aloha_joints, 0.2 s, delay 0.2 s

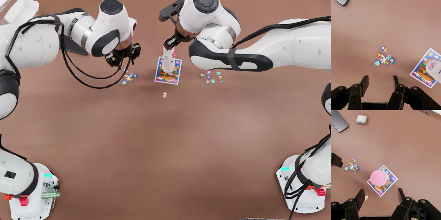R joints 24 11 23 -114 -12 142 19, 469 -50 253, 26 19 -94, 58 -81 0, 70. L joints -24 16 -18 -120 4 134 -65, 439 155 147, -2 0 -100, 37 -93 0, 50. Camera -187 17 1302, 34 -1 -94, -3 -100 0
[-0.425, 0.271, -0.307, -2.098, 0.071, 2.340, -1.130, 0.58, 0.414, 0.201, 0.396, -1.989, -0.205, 2.479, 0.331, 0.81]

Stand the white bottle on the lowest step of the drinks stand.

[-0.427, 0.280, -0.313, -2.087, 0.100, 2.344, -1.158, 0.58, 0.419, 0.218, 0.399, -1.962, -0.231, 2.471, 0.362, 0.81]
